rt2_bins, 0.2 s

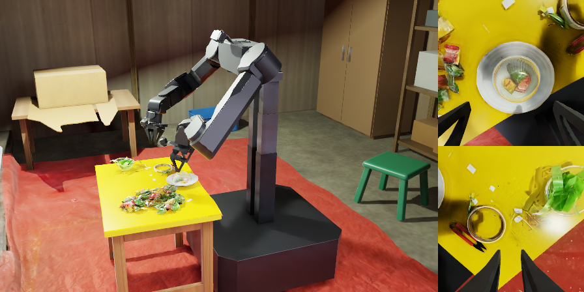R 455 -217 125, 19 18 -97, 70 -71 0, 23. L 381 9 87, 8 -10 -99, -57 -82 3, 99. Base. Camera 832 1693 807, -32 -88 -34, -94 35 0

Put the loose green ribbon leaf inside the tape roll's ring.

0 126 122 127 122 133 123 193 130 143 135 125 124 130 0 128 128 128
